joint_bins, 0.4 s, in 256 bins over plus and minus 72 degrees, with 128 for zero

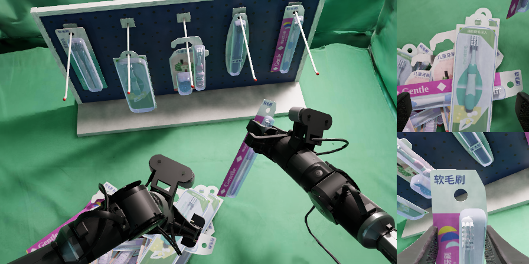R joints 25 84 -49 -13 -7 50, 388 -107 212, 80 42 -44, 11 -81 -58, 40. L joints -55 85 -68 16 64 -31, 226 77 180, 32 -13 -94, -45 -89 -4, 98. Camera -8 4 908, 49 2 -87, 0 -100 -2

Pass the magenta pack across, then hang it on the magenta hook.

134 121 134 191 110 38 74 128 128 128 128 128 127 253
